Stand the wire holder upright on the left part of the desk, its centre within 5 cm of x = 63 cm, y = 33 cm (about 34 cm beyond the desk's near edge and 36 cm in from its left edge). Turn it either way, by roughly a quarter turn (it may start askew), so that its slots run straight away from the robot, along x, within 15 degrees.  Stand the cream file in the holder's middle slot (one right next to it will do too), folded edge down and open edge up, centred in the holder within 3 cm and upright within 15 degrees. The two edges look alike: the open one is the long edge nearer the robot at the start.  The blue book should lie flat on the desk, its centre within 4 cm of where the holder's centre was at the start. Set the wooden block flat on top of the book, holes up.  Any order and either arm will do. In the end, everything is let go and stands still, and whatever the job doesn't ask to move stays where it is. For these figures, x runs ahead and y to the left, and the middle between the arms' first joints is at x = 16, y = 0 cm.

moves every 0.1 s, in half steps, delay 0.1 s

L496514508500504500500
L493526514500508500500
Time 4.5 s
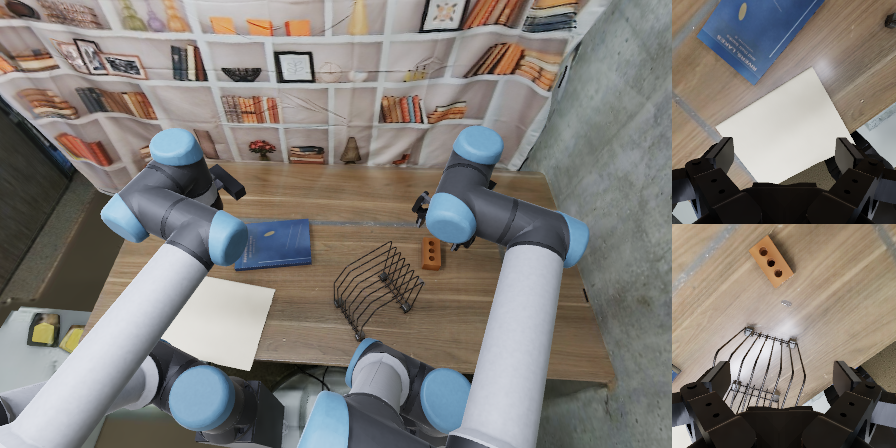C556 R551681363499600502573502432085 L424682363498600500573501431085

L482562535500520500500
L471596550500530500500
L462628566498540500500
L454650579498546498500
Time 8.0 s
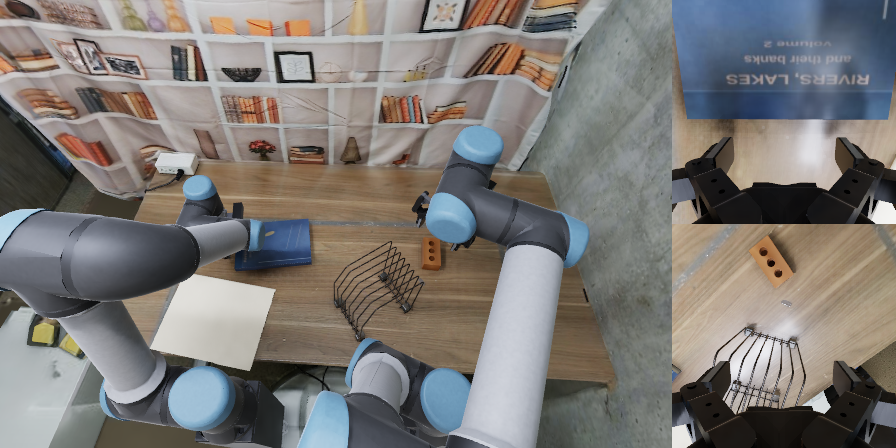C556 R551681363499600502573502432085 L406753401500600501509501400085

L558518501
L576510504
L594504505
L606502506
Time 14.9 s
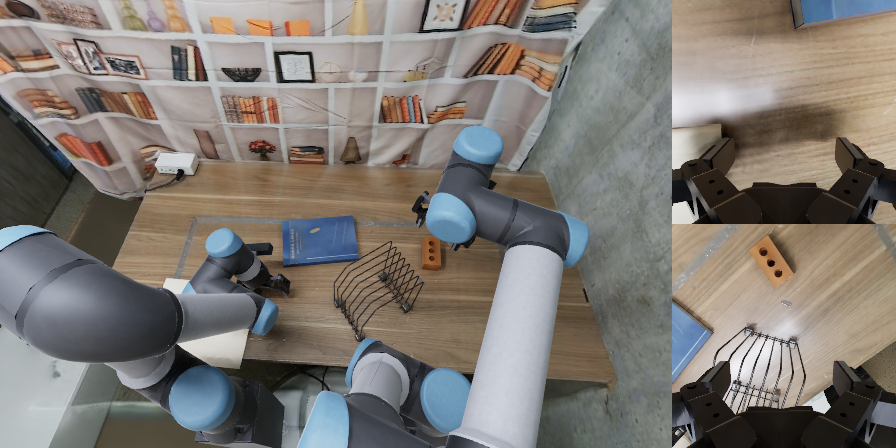C556 R551681363499600502573502432085 L444755360527596497596473491085

L381498513500474500500
L380498509502474500500
L382496506502472500500
L382496504502472500500
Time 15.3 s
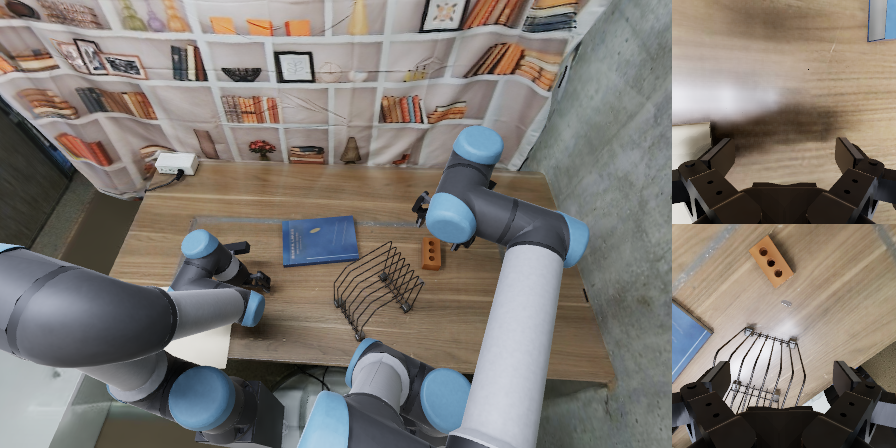C556 R551681363499600502573502432085 L428755361527596500596473503085

L382496502502472500500
L386496500502474500500
L388498496500474498500
L408498497500478498500
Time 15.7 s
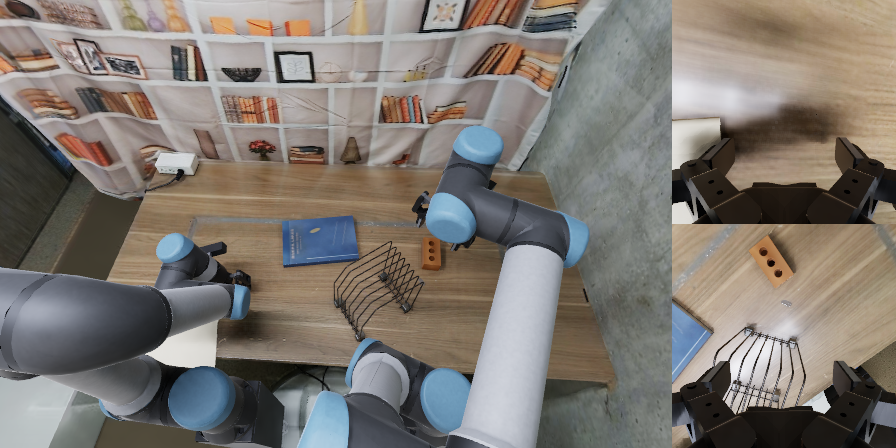C556 R551681363499600502573502432085 L414755361527596504595473514085

L426498496500482500500
L450498499500488500500
L470498500500494500500
L482498501
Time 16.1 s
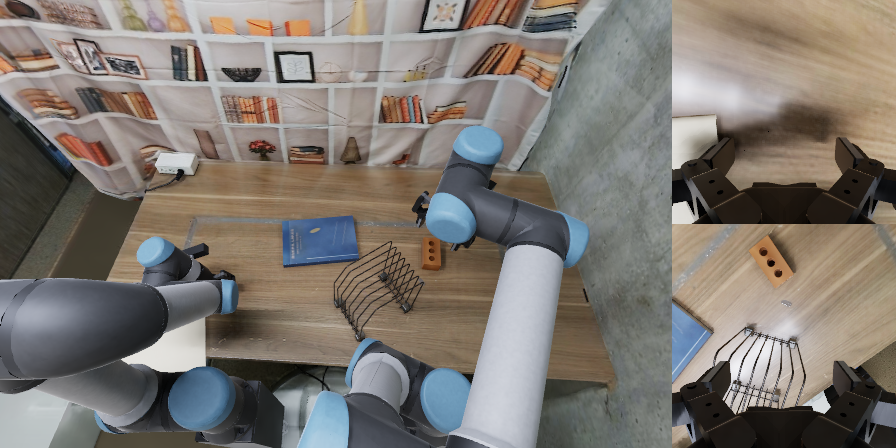C556 R551681363499600502573502432085 L406755360527596505594473520085

L490498503
L494500504
L498500504
L498500504
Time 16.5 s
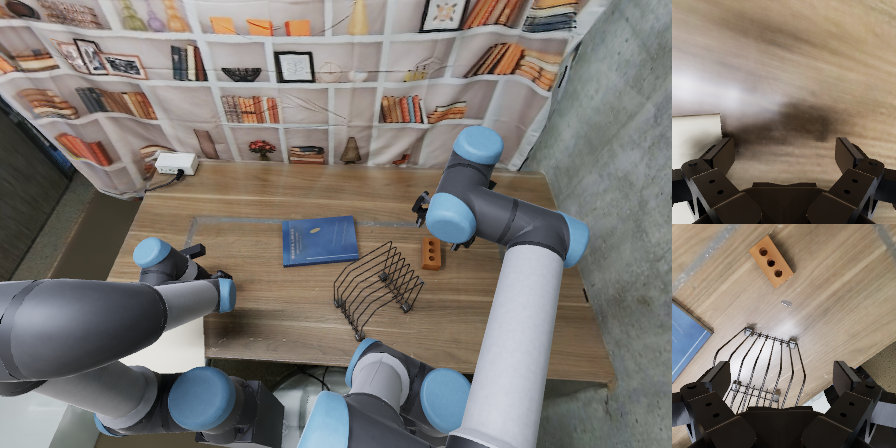C556 R551681363499600502573502432085 L405755360527596505594473521085

L498498504
L498498504
L500498504
L500498504
L500498504
L500498504
L500498504
L500498504
L500498504
L500492504
L502488504
L500462500502498496500
L498440496504498494500
L476414473509490477500
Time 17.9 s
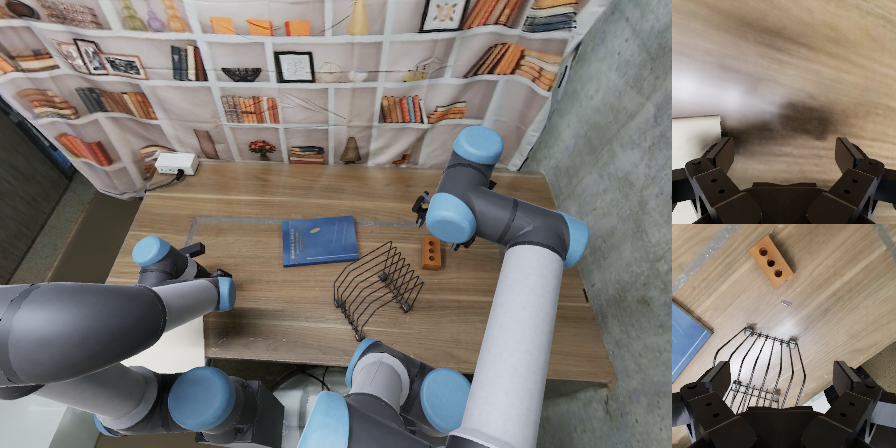C556 R551681363499600502573502432085 L405753361527596506594472521085

L457394450514484463500
L435394409521474447460
L421398378528466434460
L416416348532458428460
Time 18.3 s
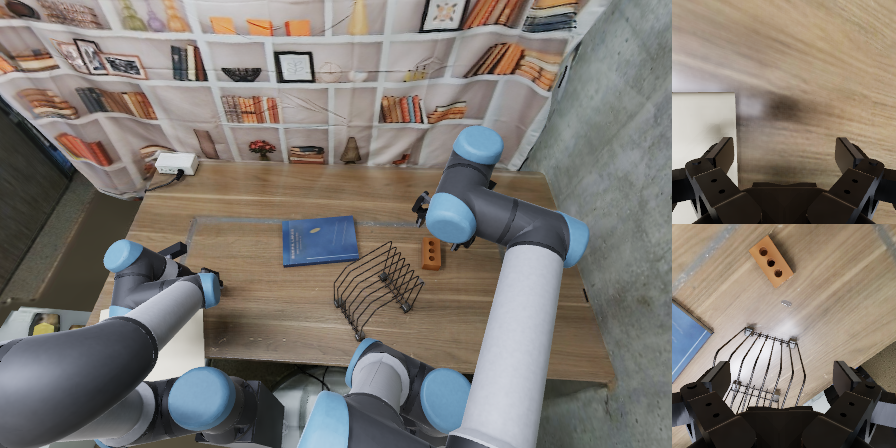C556 R551681363499600502573502432085 L400742355539591512588459525085

L414430328536452426490
L418450316538448428466
L419462310540444432480
L421480306543440436494
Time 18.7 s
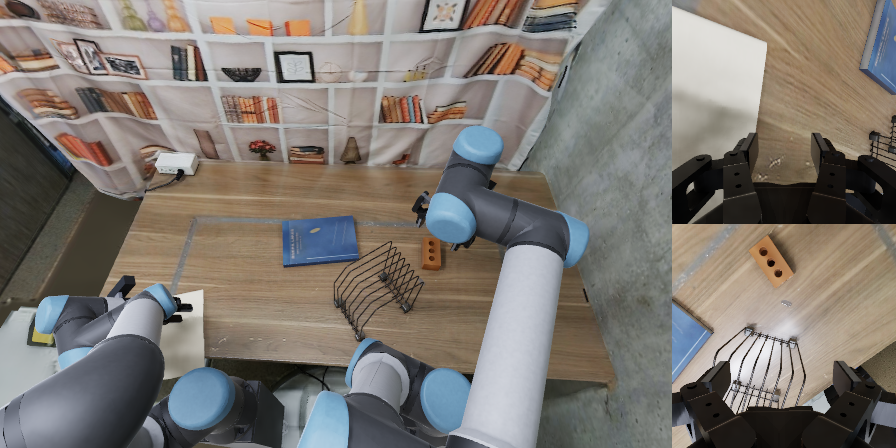C556 R551681363499600502573502432085 L390734335561573531566432532045

L421492304545436439495
L417512306547434445500
L415528310549432447500
L410554325552430453500
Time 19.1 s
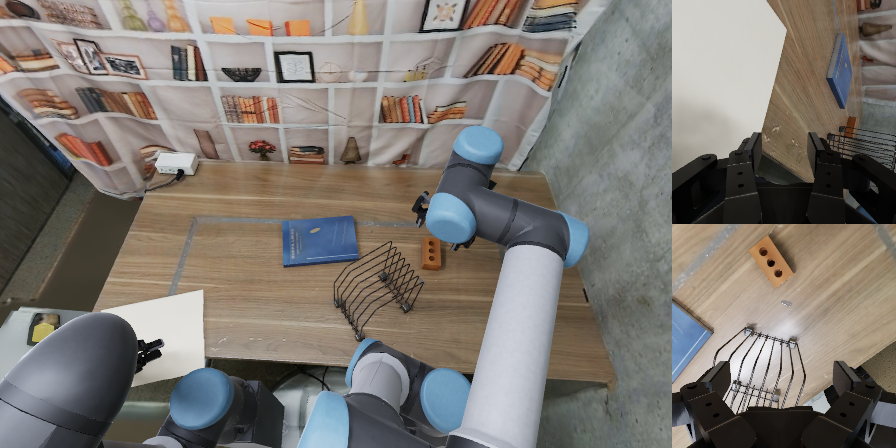C556 R551681363499600502573502432085 L379733312566549557537413532040

L405578337554430457500
L405600373556432461500
L409618403556434467500
L425610440549446473500
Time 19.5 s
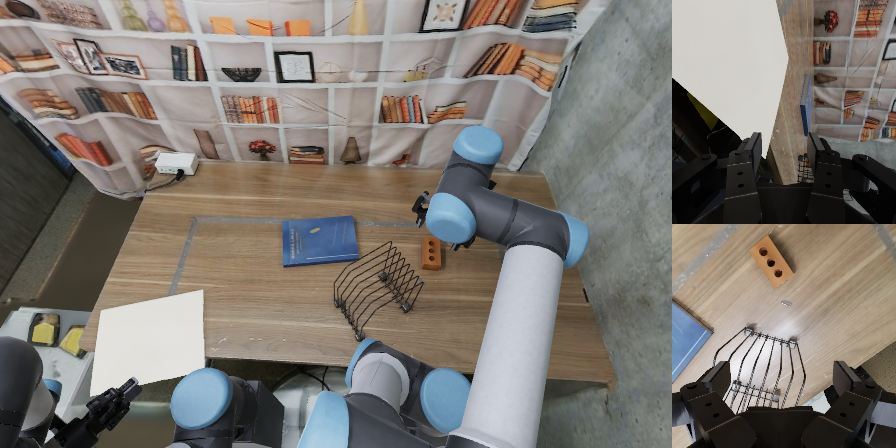C556 R551681363499600502573502432085 L368741293553522582512402518040

L442598467539456480500
L461572484525470489500
L476548495514482493500
L486528499508490496500
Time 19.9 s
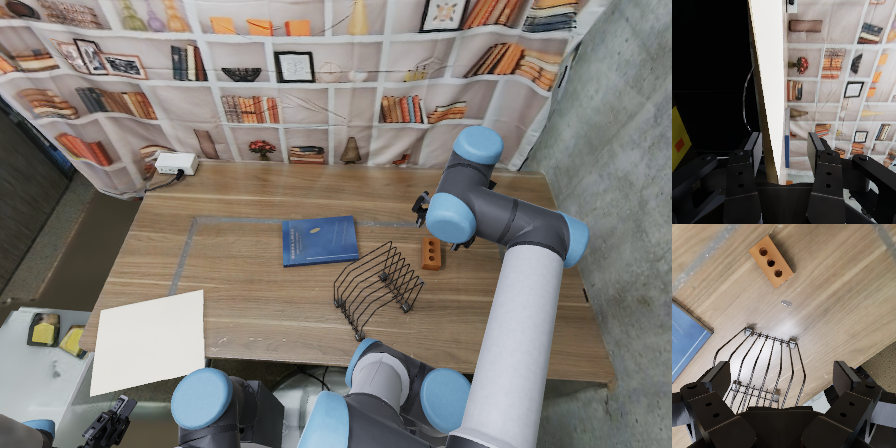C556 R551681363499600502573502432085 L360753287537503593501400502040

L494516500504496498500
L498508500
L500504500
hold
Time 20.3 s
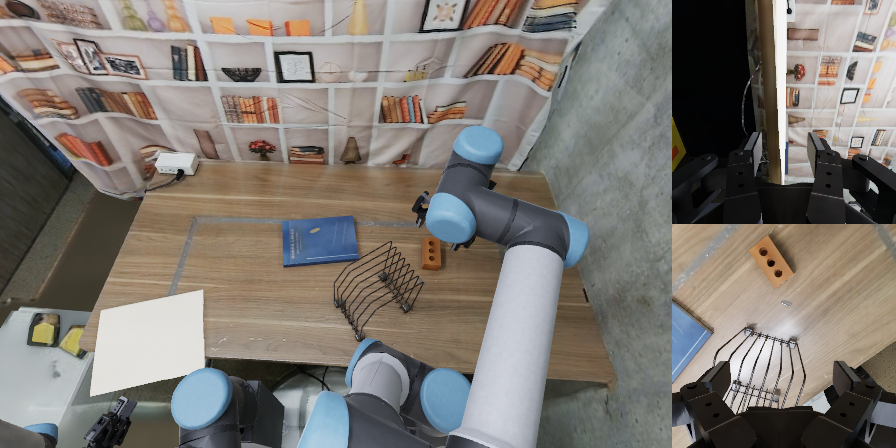C556 R551681363499600502573502432085 L359755287535500594500400500040

hold
hold
hold
L505500514500498500482
L508500528500498500482
